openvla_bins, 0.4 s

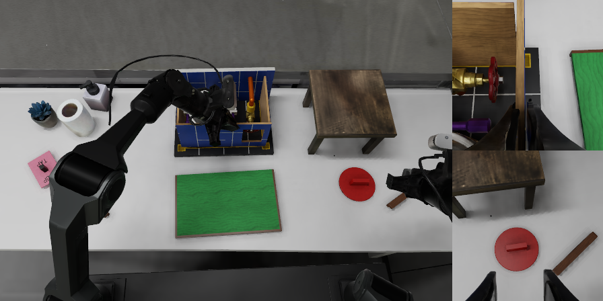R 360 47 601, 9 -21 97, 99 13 -6, 29. L 20 -65 812, 64 30 71, 2 91 -41, 6. Camera 849, 0 -42 -91

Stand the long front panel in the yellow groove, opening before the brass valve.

128 128 128 128 128 128 80 127 130 132 128 128 128 0
